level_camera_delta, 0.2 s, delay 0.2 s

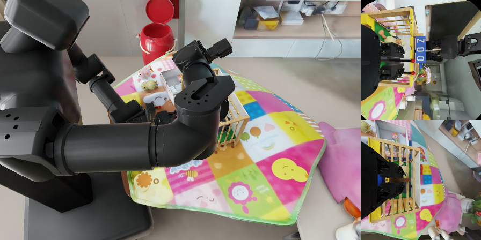R 139 662 586, 47 87 16, 32 0 -95, 12. L 67 721 514, 95 0 30, 30 0 -95, 21. Camera 915, 0 83 56, 100 0 0

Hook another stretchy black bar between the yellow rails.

R500500500500500500488 L467499489500500500501
